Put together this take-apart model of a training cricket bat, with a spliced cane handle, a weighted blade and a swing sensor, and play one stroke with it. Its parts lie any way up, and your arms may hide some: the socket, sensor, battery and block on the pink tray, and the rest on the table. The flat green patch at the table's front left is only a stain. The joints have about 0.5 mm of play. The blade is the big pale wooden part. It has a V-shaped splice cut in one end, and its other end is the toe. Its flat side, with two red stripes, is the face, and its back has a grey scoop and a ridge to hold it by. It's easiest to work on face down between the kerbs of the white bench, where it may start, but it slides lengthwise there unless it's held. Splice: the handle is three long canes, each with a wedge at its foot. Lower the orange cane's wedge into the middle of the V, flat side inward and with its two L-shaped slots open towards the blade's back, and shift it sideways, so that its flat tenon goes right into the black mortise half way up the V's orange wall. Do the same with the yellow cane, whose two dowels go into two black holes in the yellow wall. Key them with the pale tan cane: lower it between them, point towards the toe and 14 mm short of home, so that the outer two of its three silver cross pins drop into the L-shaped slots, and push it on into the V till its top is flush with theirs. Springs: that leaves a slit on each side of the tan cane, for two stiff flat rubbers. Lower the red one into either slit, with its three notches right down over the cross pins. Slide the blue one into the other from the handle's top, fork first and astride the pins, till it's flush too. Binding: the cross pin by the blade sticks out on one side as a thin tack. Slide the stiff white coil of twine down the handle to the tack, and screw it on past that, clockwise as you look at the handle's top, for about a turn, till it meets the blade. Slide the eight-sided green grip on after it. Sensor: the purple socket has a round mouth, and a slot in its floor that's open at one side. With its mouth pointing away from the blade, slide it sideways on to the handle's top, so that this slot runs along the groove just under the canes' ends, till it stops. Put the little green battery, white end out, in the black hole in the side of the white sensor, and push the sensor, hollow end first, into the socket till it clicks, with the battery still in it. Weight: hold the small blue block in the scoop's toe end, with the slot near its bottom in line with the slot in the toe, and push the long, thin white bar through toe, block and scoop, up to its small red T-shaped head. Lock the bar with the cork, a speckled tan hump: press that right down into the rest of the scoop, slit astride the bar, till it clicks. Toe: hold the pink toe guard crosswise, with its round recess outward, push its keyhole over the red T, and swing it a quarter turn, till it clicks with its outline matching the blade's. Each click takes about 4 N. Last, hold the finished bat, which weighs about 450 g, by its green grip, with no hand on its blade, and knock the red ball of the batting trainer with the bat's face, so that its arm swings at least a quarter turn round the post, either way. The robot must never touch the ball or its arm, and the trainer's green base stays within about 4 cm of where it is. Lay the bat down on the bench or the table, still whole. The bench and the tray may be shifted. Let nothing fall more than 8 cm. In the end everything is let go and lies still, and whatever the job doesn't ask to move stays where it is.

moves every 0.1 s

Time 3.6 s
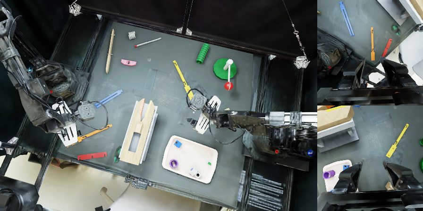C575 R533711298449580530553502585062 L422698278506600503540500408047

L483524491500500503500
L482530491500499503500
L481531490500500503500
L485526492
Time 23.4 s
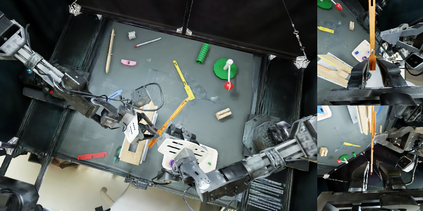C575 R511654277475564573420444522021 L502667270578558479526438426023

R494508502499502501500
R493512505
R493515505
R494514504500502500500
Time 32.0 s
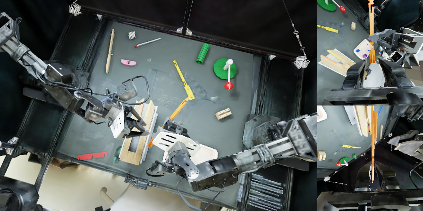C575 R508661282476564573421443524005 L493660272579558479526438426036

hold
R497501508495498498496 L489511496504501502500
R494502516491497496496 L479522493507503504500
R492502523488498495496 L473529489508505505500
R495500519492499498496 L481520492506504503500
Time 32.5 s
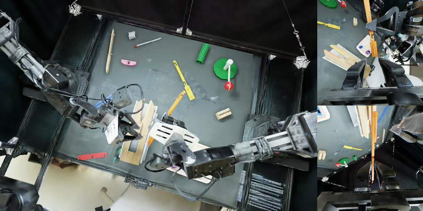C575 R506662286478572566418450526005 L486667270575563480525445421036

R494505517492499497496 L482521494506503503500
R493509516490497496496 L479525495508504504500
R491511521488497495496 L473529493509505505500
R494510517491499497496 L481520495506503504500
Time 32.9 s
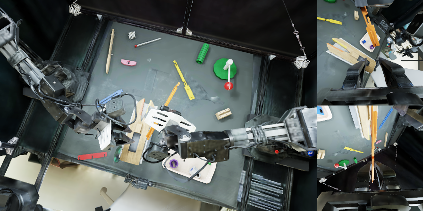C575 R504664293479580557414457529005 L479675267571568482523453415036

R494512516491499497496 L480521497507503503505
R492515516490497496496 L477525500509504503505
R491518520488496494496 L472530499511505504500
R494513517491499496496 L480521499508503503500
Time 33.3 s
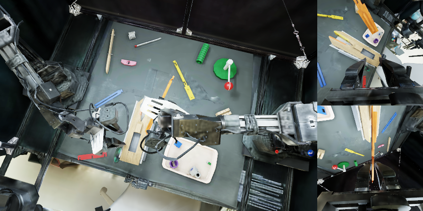C575 R501669300483587545411466530005 L469684267567573486519464409040

R493515517491499496496 L480522503509503502500
R491519517489497496496 L477526506511504502500
R491523520487497495496 L472530507513505502500
R491526526486498494496 L471530510515505501500
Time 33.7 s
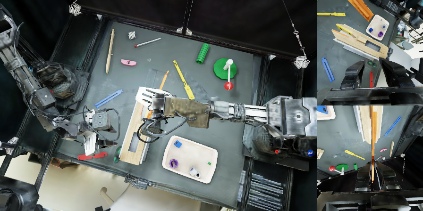C575 R498675305485593535408475529005 L462692268565575491515476404040

R491529526486497494496 L471530512516506500500
R492527522487497494496 L475527513514505500500
R492528521487497495496 L479525515514504499506
R492530520486497495496 L481524518515504498506
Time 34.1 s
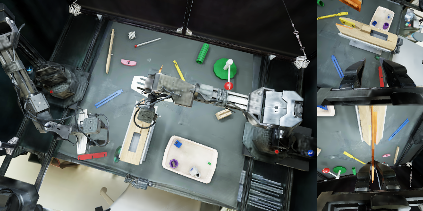C575 R495687314492598518405487528005 L452701273566575500507494400046

R492530520486497495496 L481523518515505497500
R494527518488498495496 L482523523517506495500
R495524515490498496496 L482523527519507493500
R496519511492499497496 L486520530520507491506
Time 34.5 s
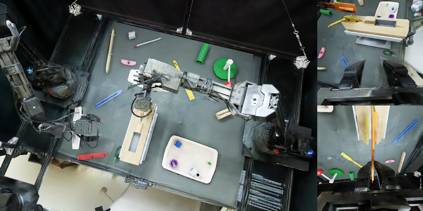C575 R493695320497600507404495526005 L446707280571570507499510401047

R496516508493499498496 L489517531520507489506
R497515507494499498496 L495512531518507487506
R497514507494499498496 L499508530517507486500
R499508504496499499496 L504504528516507484505
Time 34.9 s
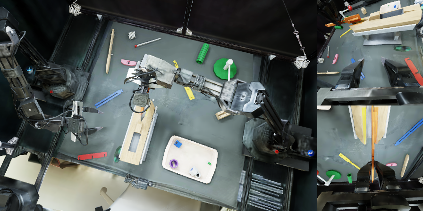C575 R491701323500600501403500525005 L444710290582557512493530405054

R500502502 L507500526515507483500
L512497523513508482506
R500498499 L515495520512509481505
R500498499 L523496518509509480500
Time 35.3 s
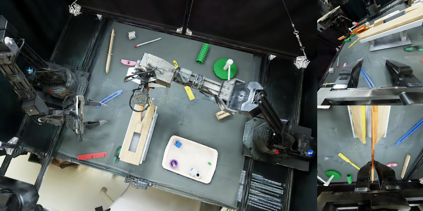C575 R491701323500600501403500525005 L448709296593536508490544411061

R500498499 L530498516506509479500
L535508518501503486500
R501498499 L533514519499499493500
R501498499 L528517519498497498500
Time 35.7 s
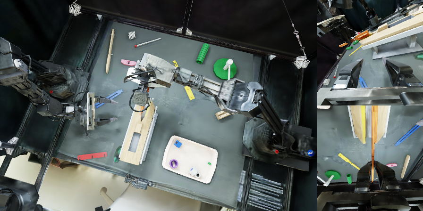C575 R491701323500600500403500525005 L459711299598522503493543410061

R501498500 L522515517498497499500
R501498500 L513510514
R501498500 L510508512499497499500
L509508512498497500500
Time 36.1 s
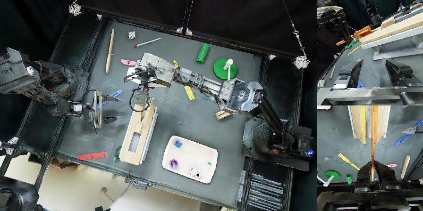C575 R491701323500600500403500525005 L464715302597522503494541409061

L509508513498496500500
L507507513499496500500
L506506511499497500500
L506505510499497500500
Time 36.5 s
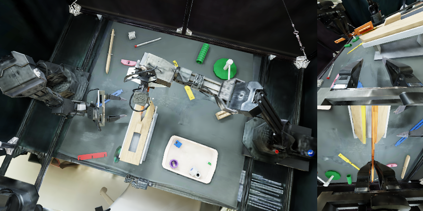C575 R491701323500600499403500525005 L467717304597523505496538408061

L506506511499496500500
L506506511498496500500
L504505510499496500500
L503503509
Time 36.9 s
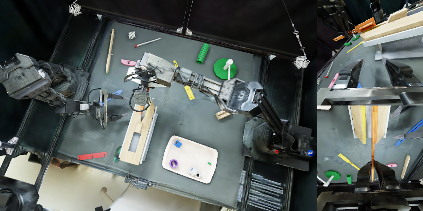C575 R491701323500600499403500525005 L469718305597524506497537407061

L501502507
L500501507
L500501507
L500501507
L500501507
L500501507
L500501507
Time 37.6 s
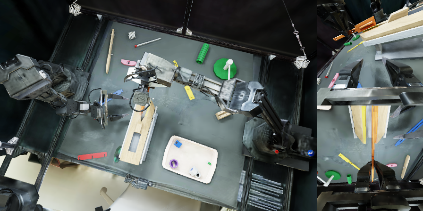C575 R491701323500600499403500525005 L469719305597524507498537407061

L500500506
L500500505
L500500503
L500500502
L500500502
L500500502
L499500502
L499500502
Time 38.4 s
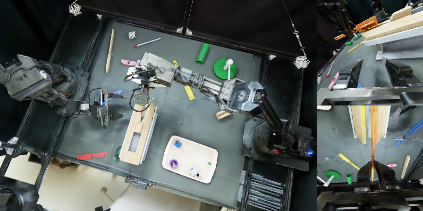C575 R491701323500600499403500525004 L469719306597523508499537407061

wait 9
R500500499
R502500499
R502501499
R502501499500500499496
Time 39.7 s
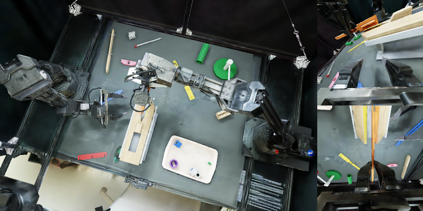C575 R492701323500600499403500525004 L469719307597523509499537407061

R502501499
R503501498499499498496
R502501498
hold
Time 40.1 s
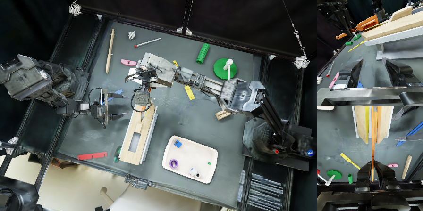C575 R493701322502600499403502524004 L469719307597523509499537407061

hold
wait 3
R499501500
R498501500
R499502500
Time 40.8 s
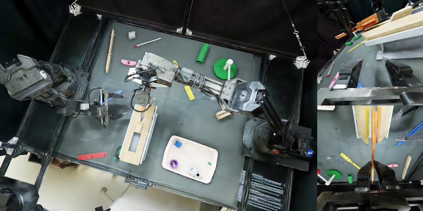C575 R493700322501600499403502524004 L469719307597523509499537407061

R499502500
R500503500
R500503500
R500504500
R500504500
R500503500
R500503500
R500503500
R500503500
R500503500
R500503500
R500503500
hold
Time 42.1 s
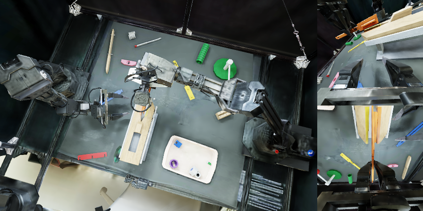C575 R493701322502600499403502524004 L469719307597523509499537407061

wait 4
R500503499
R499505499
R499508499
R501510498
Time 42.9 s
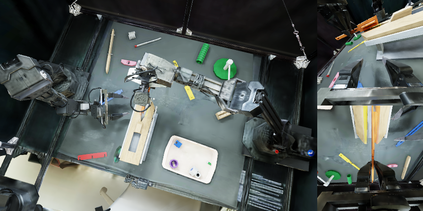C575 R492702323501600499403501524004 L469719307597523509499537407061

R501511497
R502512497501500499496
R502509497
R502505497
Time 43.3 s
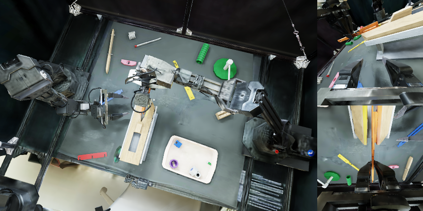C575 R492705323501600500403501524004 L469719307597523509499537407061

R501500496
R501499497
R501499497
R500499496
R501499496
R501499497
R501499496
R501499496
R501499496
R501499496
R501499497
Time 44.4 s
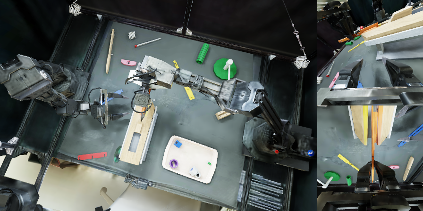C575 R492706323502600500403502524004 L469719307597523509499537407061

R500498497
R500497498
R500497498
R500497498
R500497498
R500497498
R500497498
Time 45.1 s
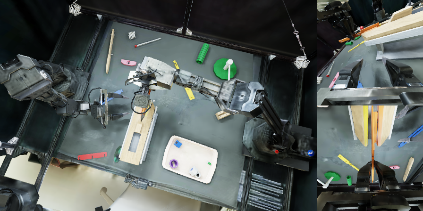C575 R492706322502600500403502524004 L469719307597523509499537407061

R500497499
R500498500
R500498501
R500498501
R500498501
R500500500
R500503500
R500504499
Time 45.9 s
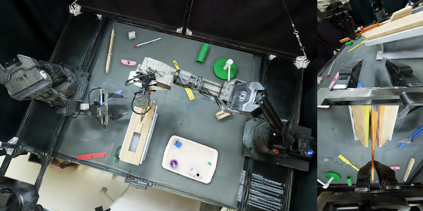C575 R492707322502600500403502524004 L469719307597523509499537407061

R499503499
R499502499
R499502499
R500502500
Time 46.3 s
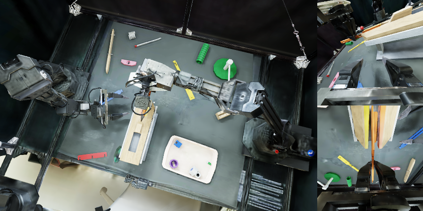C575 R492708321502600500403502524004 L469719307597523509499537407061

R499501500
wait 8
R499500500
R498500499
R497501500
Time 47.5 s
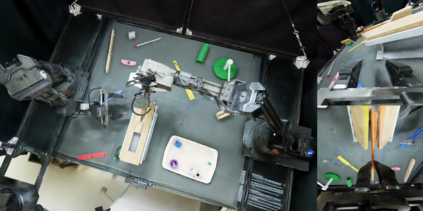C575 R492708321502600500403502524004 L469719307597523509499537407061

R496501500
R495500500
R495503501500501501496
R495505501500502500496
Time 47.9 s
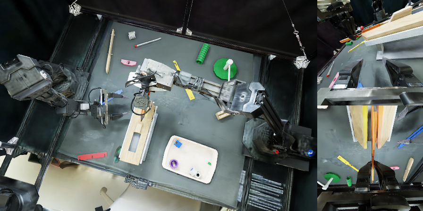C575 R492707321501600500403501525004 L469719307597523509499537407061

R494505501
R494506501
R495506500
R496506500
